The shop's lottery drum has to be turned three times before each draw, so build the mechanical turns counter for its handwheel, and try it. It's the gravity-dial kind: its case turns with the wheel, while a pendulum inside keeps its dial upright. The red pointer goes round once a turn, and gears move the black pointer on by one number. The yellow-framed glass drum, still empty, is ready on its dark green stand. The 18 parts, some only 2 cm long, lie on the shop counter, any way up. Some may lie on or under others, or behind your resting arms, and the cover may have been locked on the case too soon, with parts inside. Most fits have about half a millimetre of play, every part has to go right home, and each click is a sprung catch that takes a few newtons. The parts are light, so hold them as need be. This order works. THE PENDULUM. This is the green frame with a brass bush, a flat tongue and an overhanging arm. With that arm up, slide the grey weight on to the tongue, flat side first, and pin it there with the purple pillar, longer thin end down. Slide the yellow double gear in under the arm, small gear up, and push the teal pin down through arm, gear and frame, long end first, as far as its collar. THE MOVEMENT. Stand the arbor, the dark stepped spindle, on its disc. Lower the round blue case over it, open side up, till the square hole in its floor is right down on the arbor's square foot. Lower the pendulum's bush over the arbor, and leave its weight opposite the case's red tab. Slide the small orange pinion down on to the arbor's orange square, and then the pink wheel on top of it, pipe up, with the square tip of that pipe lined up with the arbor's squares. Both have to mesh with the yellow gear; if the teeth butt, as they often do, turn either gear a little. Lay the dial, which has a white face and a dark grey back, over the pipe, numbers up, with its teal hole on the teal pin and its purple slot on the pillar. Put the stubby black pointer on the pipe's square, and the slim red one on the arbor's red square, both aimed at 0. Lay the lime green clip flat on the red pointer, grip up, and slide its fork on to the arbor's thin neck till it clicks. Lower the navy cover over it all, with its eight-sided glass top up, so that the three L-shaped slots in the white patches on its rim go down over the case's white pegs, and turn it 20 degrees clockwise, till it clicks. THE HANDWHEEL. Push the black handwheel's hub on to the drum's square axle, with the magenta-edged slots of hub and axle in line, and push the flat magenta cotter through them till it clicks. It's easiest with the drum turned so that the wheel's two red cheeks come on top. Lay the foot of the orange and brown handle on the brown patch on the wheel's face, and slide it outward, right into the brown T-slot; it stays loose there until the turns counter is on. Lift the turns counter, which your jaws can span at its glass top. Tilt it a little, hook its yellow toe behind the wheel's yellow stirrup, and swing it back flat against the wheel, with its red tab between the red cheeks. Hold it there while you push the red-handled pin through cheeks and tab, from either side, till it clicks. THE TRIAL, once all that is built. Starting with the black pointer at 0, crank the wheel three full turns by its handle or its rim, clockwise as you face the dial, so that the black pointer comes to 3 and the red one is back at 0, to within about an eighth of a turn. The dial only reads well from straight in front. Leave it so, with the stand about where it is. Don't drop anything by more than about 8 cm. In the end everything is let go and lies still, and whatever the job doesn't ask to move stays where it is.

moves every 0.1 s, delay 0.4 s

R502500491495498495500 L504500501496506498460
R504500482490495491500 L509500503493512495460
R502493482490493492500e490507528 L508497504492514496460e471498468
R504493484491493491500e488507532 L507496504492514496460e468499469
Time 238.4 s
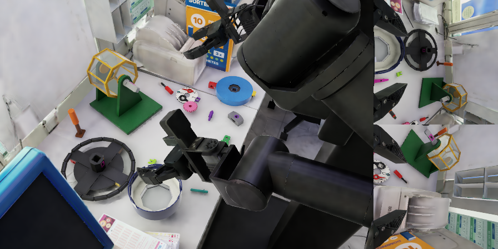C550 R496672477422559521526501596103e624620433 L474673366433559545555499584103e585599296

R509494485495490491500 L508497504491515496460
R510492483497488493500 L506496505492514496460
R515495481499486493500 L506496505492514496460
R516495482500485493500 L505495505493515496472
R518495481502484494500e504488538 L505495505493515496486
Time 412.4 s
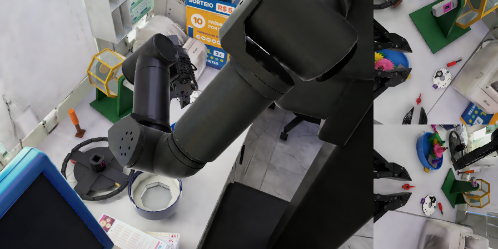C550 R531707442413550500500500600029e636608453 L490689425492594533597500523038e489618331

R503494501 L504505522500503500500
L505510527499503500500
L509509532500503500500
L507506523
L504508516500502500500
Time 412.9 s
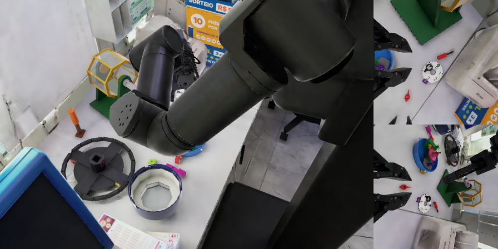C550 R534698442413550500500500600029e641602456 L493693438493594533598500519038e487616343

L503511514e499494515
L502510511
L501508509499502501500
L502507508
L503505507
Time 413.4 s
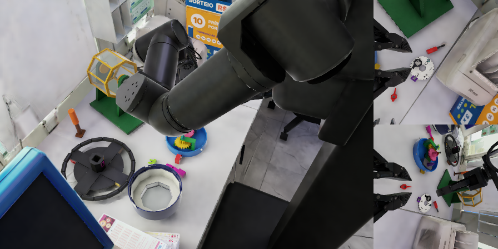C550 R534698443413550500500500600029e641601456 L495698450495594534599500516038e489615354

L502505505
L501505505
L502505505
L502505505
L502503503
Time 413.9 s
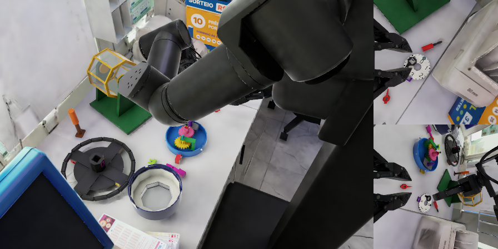C550 R534698443413550500500500600029e641601456 L496701454495594533599500514038e489613359

Le496497501
Le496497500
L498501498
L498501498
hold
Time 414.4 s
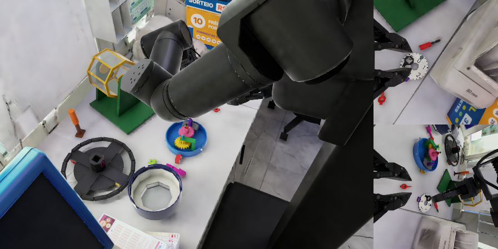C550 R534698443413550500500500600029e641601456 L496703456495594533599500514038e490613362

hold
hold
L500503500
L500506502
L500507503
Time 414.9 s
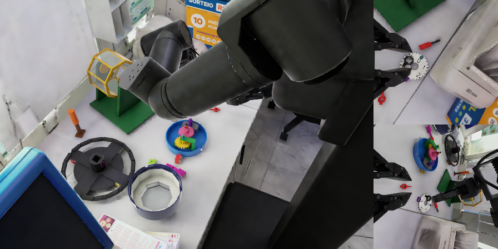C550 R534698443413550500500500600029e641601456 L496703456495594533599501514038e489612362

L501505503
L501505502500501500500
L501506503
L500506503
L500505503
L500505503
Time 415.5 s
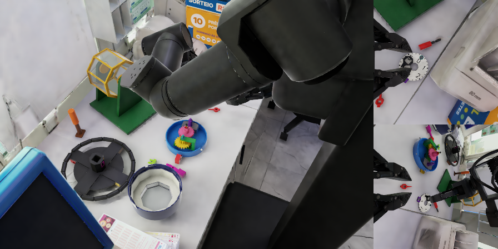C550 R534698443413550500500500600029e641601456 L496706457495594533599501514038e490612363

L501506503
L501506503
L501505503
L501503502500501500478
L501501501500501500478
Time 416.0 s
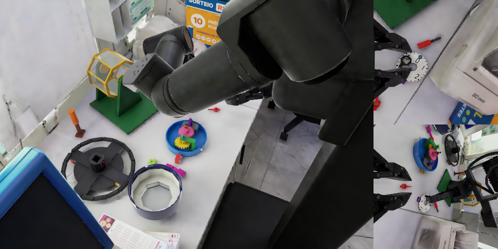C550 R534698443413550500500500600029e641601456 L495709458495594533599501513038e491612365

L500500501500500500484
L500499501501500500491
L501499501501500500491
L500500500500500500491
hold
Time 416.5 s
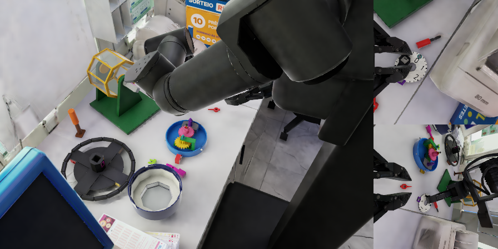C550 R534698443413550500500500600029e641601456 L496711458495594533599501513026e492612366

hold
hold
hold
R494501503495504495500 L501485498502499500490
R488503506490507490500 L501470495505499499490
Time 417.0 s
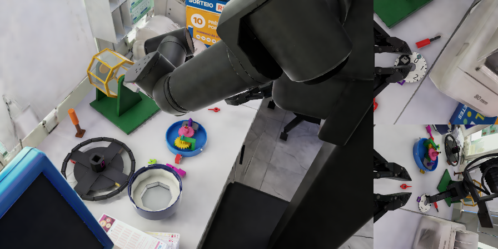C550 R534698443413550500500500600029e641601456 L496710458495594533599501513026e491612365

R489497503493504494500 L499478496504499498490
R489497503493504494500 L497491490507498497490
R489503505490507490500 L500492486512497496490
R482499508490509490500 L499497477514496495490
R480498509490510490500 L500499476515496494490
R479497509490510490500 L501501472515496495490
R479497510491510490500 L501502471515496495490
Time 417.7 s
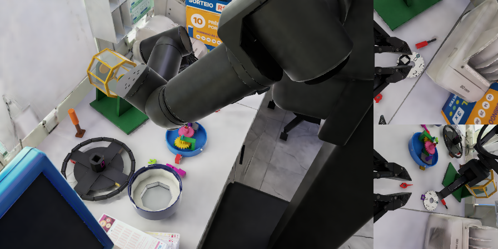C550 R530700445423563500512514598029e641601458 L496701457497590544599496514026e488614354

R478496511492511491500 L501503467514497495490
R478497510492512491500 L498502465514497495490
R479498510493511491500 L495501461514498497490
R480497510495510492500 L492501458512498499490
R483497509497508495500e480520487 L494504466508499499490
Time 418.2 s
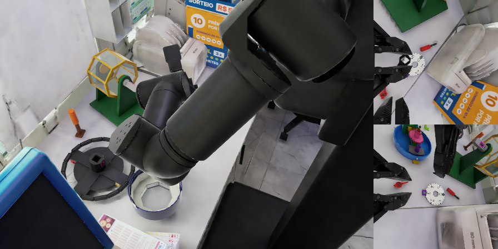C550 R524702448439579500534527590029e636606458 L495697448500572569597483517026e488616326

R486499507496508495500e480519486 L494503467506500500490e513495473
R488501507495509493500 L492498465507501502490e513493472
R485500508496509493500 L489499461506500502490
R484500508497509494500 L491499460504502503490
R485500506497509494500 L493497461502504505490
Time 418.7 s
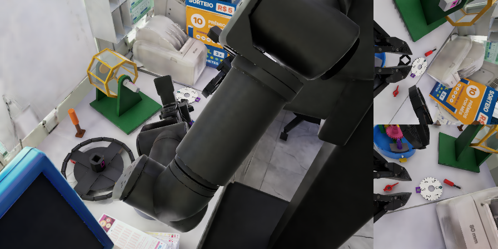C550 R517702452453588500554529579029e626617453 L492694433501554584596476514026e494614305

R486500506496509493500 L492496461501505506490
R484500506496511492540e472511505 L495496462499507507490
R483501508497512492540e471510509 L498497461497508507490
R486501505498508494540 L499496470498506505490
R485501504497510493540 L499496471496508506490
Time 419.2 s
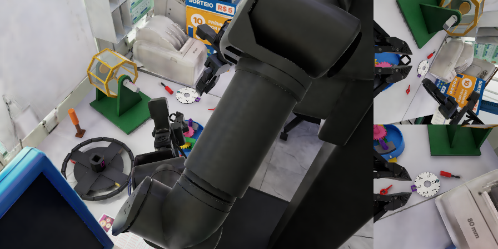C550 R513703454467594501570524567029e614625448 L489691415503545589598482506026e497608293

R483501505497513490530e466508505 L503496468494512507490
R479501507497514490519e463506510 L501496467492513507490
R481502507498513489508 L503497469491513506490
R487501503499508494500 L501497483495507503490e502488491
R487506500499505497500e485499512 L500498486495506503490e502490493
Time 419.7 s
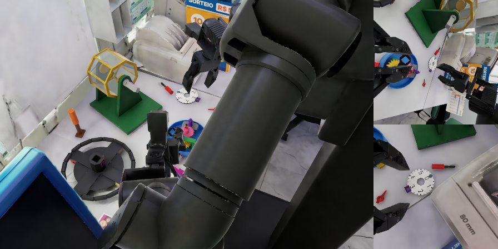C550 R508704457481598501584516552079e602630448 L489689400510548587599492493026e496599285

R493514502499505496500e487498517 L506499483494508503490
R493514504500504496500 L503498483494508504490
R495508501500502498500 L500498491497505502490
R495502499e497497514 L501498494498504501490
R497500498e500496518 L502500492497504502490
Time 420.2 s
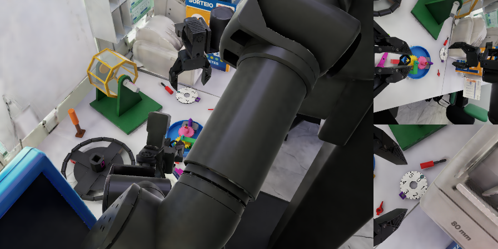C550 R502706460497600499594503533099e588631452 L492688387522561576596498473026e496589279

R499500502 L501499491497504502490
R498500500 L502499492497504501490
R497499499 L501500493497503502490
Re500495517 L501499493498503502490
Re500494520 L502499493498503501490
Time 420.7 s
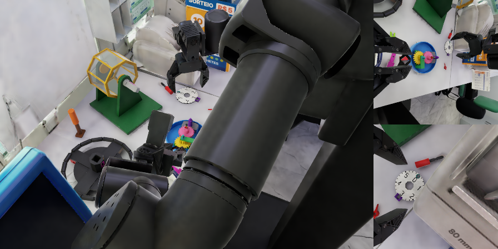C550 R501709461500600499595500530099e585630457 L493688381527567569593500464026e495586278

R501500503 L501500496
L500499499
hold
hold
hold
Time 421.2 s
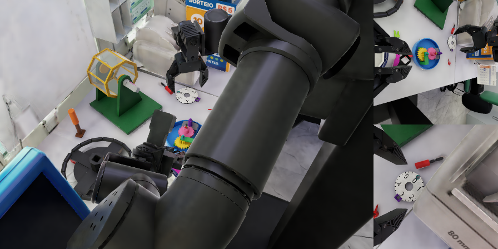C550 R500709461500600500595500530099e585629461 L494688378529570565591500459026e495583277

hold
hold
hold
hold
hold
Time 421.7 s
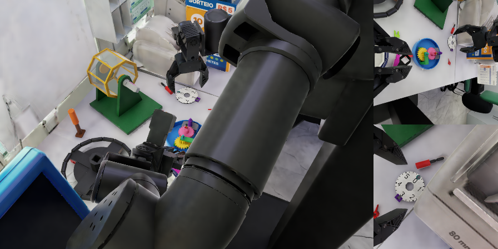C550 R500709461500600500595500530099e585629462 L494688378529571565591500458026e495583277

R500503500
R500506501
R501508501
R501505500
R501505499e498497510
R500507499e497496511
R501509503
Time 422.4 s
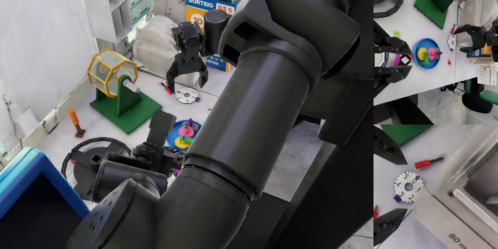C550 R500710461499600500595501530099e585629463 L494688378529571565591500458026e495583277

R501506501
R501505501
R501507500
R501508500
R501505499e497498506
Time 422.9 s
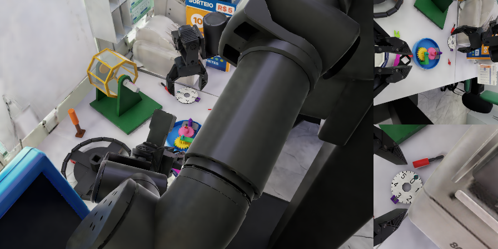C550 R500713461499600499595501530099e584628465 L494688378529571565591500458026e495583277

R500505498e497497507
R500507501
R501508500
R501505501
R501502500
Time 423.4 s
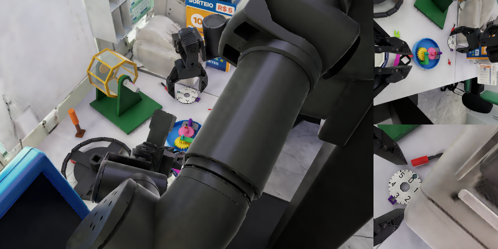C550 R500716461499600499595501530099e583628466 L494688378529571565591500458026e495583277

hold
hold
hold
hold
R500502499
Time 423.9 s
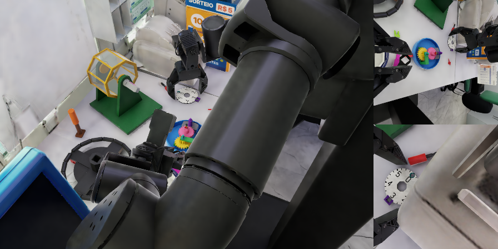C550 R500718461500600500595501530099e582627467 L494688378529571565591500458026e495583277

R500503499
R500503499
R500503499
R500503499
R499503500
R499501500500500500495
R500500500500500500494
R500500500500500500494
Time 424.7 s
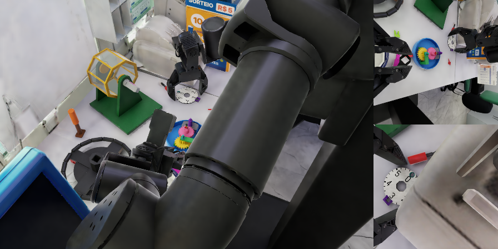C550 R500719461500600500595500530099e582627466 L494688378529571565591500458026e495583277

R500499500500500500505
hold
hold
hold
R501498501
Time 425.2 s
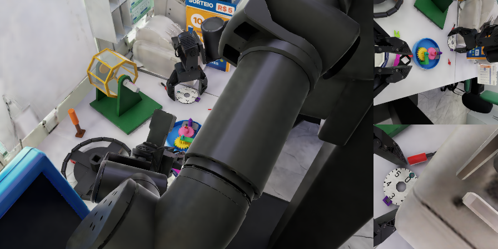C550 R500719461500600500595500530100e582627466 L494688378529571565591500458026e495583277

R502497501
R502497501500501499490
R502497501500501499493
R500497501500500500491
R501497501500500500494
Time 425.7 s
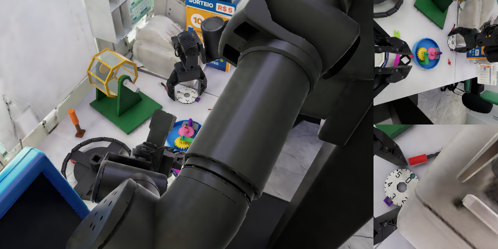C550 R500719461499600500595501531096e582627466 L494688378529571565591500458026e495583277

R502498501500500500486
R502499501500500500487e501498505
R502500501500500500491e500498505
R501501501501500500491
R500501501501500500491
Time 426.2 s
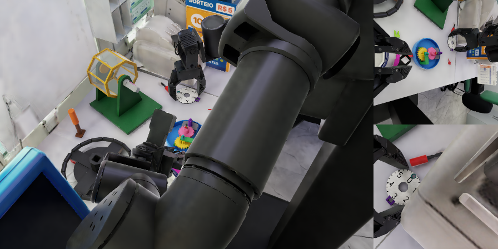C550 R500717461500600500595500530085e582627467 L494688378529571565591500458026e495583277

hold
hold
hold
hold
R499480498
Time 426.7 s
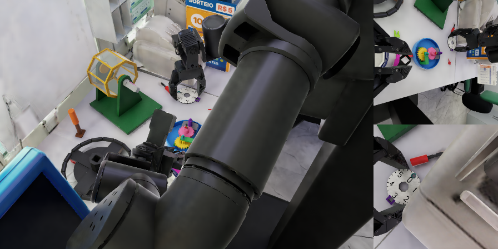C550 R500717461500600500595500530084e582627468 L494688378529571565591500458026e495583277

R497459494
R490463484500499501490
R487477476499497501490
R487485474499496501490
R485487474499492503490
R483488471499487504490e485496508
R488492480499491503490e488495512
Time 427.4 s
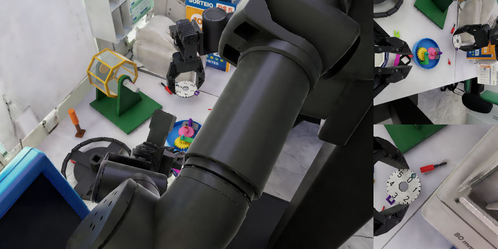C550 R498705456500600500595500532083e583627468 L494688378529571565591500458026e495583277

R488492484500489503490
R486491477500484503490
R484489471499482504490
R484489470499482505490
R486490472499482504490e479492508
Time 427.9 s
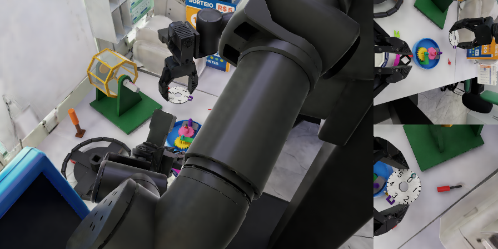C550 R492700444496600498590504544083e578627468 L494688378529571565591500458026e495583277

R488490472499482504490e477491510
R490491477501482504490
R493491476501482503490
R494491474500481503490
R496491474500481503490
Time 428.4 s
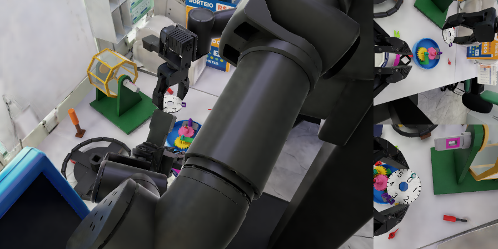C550 R485695428490599493569512572083e568625470 L494688378529571565591500458026e495583277

R499492478501482502490e478488507
R500493479501482502490e476486508
R502495486503481502490
R505496486503481501490
R507496486502482500490
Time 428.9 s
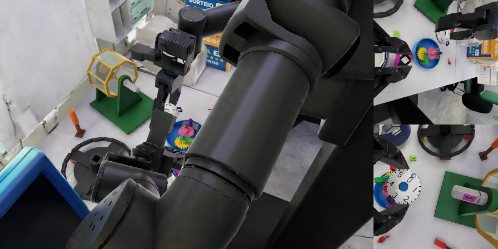C550 R483690415488599489540515590083e559621471 L494688378529571565591500458026e495583277

R508496489502482500490
R510498493503482500490e480484506
R511498495503482499490e479482507
R512499503505481499490
R513499505505482499490
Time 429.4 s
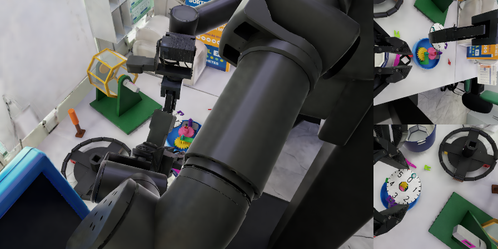C550 R487688406490599489507512599083e549616472 L494688378529571565591500458026e495583277

R515500506504482498490
R516501508504482498490
R514503509504485498490e486485504
R511505506503488498490e487486503
R506503506503492499490
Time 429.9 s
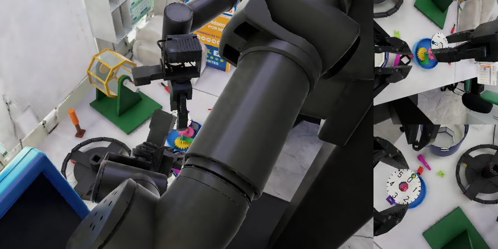C550 R494688405496600492474506596083e541610473 L494688378529571565591500458026e495583277

R502505503502497500490
R500508501
R501508500
R503508500500499499490
R502508500
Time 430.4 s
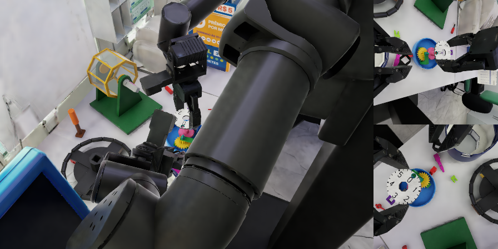C550 R500690408500600497454503589083e536605474 L494688378529571565591500458026e495583277

R502508499
R502505499
R502503499
hold
hold
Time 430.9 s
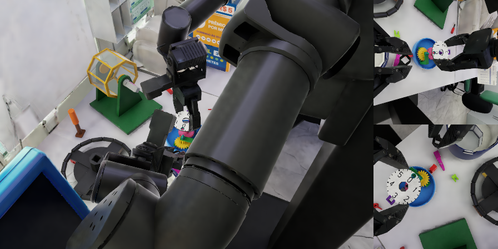C550 R500693409500600498453502588083e536606473 L494688378529571565591500458026e495583277

hold
R502501500498500501490
R502501501497500502490
R501503502
R500506500
R500504500
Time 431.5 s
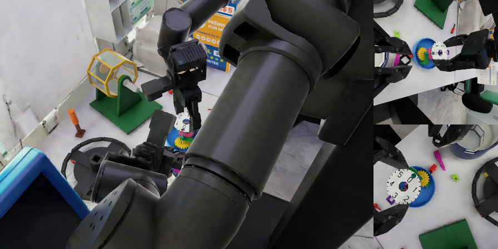C550 R500694409500600498453502588083e537606473 L494688378529571565591500458026e495583277

R500505500
R499506499
R500505499
R500505499
R500507499
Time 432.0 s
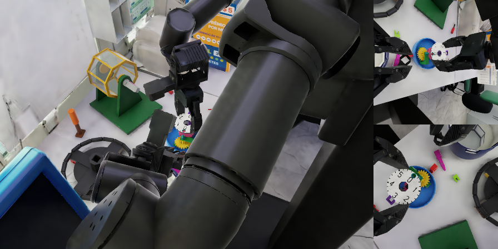C550 R501696409499600495453504588083e539607474 L494688378529571565591500458026e495583277

R500505499
R500502499
hold
hold
hold
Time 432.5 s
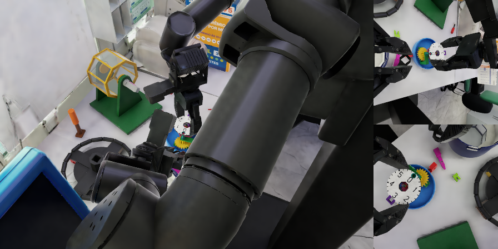C550 R500699409499600495453504588083e539608473 L494688378529571565591500458026e495583277

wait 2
R500500499499500500490
R500501499
R500503501
R499505501
R500507501
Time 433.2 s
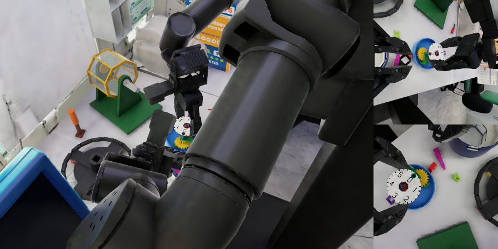C550 R500699409499600495453504588083e539608473 L494688378529571565591500458026e495583277

R500507500
R501507498
R500507499
R501505499
R501502499
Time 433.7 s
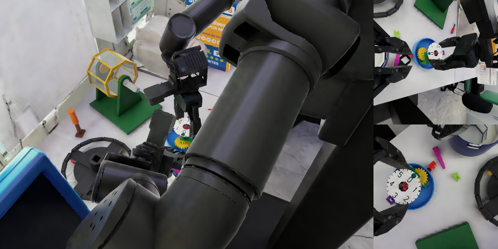C550 R500701409499600495453504588083e539608473 L494688378529571565591500458026e495583277

hold
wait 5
R501501499499500500514
R501501499499500500513
R501501500500500500511
R500500501500500500505
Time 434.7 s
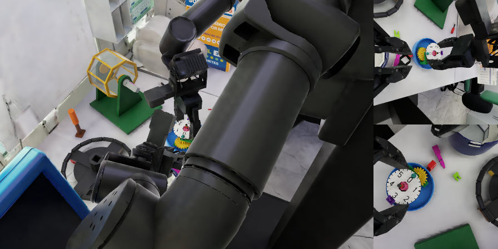C550 R500703409499600494453504588083e539609472 L494688378529571565591500458026e495583277

hold
hold
hold
hold
hold
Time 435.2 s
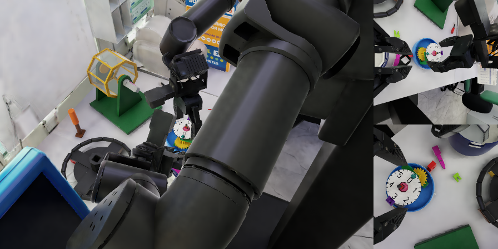C550 R500704408499600494453505588096e539609473 L494688378529571565591500458026e495583277

hold
R500485501
R500470502
R496477502
R503487502503503502500 L507494502501505503490
R514488503506506502500 L514487504503509506490
R528499500508509501500 L520491506504511507490
R535511501510511502500 L523499506505513508490
R529511498506507500500 L517501505504509504490
